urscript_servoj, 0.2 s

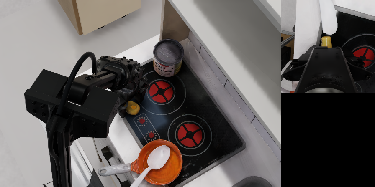R joints 40 14 37 1 37 -65, 208 174 15, 0 1 -100, 97 24 1, 40. Camera 39 -165 873, 21 37 -91, 87 -50 0
servoj([0.6949, 0.2421, 0.6454, 0.0089, 0.6459, -1.1306])
rq_move(56)

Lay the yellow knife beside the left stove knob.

servoj([0.6998, 0.2504, 0.6492, -0.0028, 0.6436, -1.1212])
rq_move(52)
